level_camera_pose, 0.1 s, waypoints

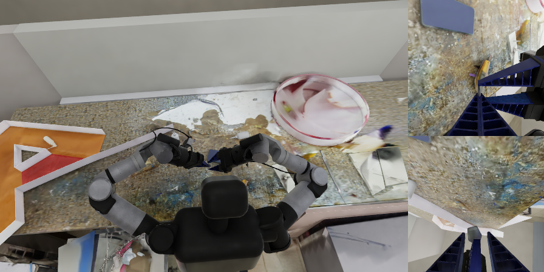R 11 995 508, -72 70 6, 10 18 -98, 33. L -5 989 507, 69 71 15, 72 -69 -5, 3. Camera 1166, -2 82 57, 100 2 0
R503749377428570506510518402033 L499747377569571515572431495003

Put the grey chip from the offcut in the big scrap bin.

R508745377435576502520520404038 L499747377569571515572431496000
